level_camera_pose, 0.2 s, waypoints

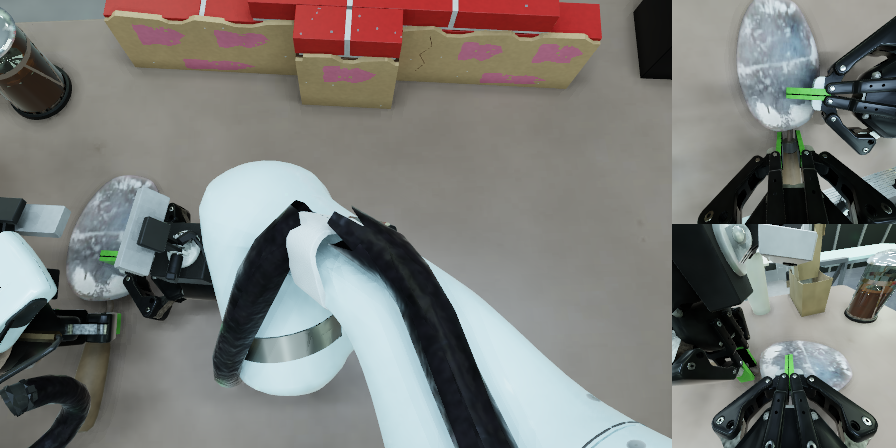R -257 607 129, -92 37 13, 14 2 99, 0. L -271 618 56, 19 97 12, 98 -19 -4, 23. Camera 650, -1 96 27, 100 1 0
R436652282408537513514502599000 L432654264519597512598481496023

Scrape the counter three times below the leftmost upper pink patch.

R437654282408538512514502599000 L432654265519597513598481496000
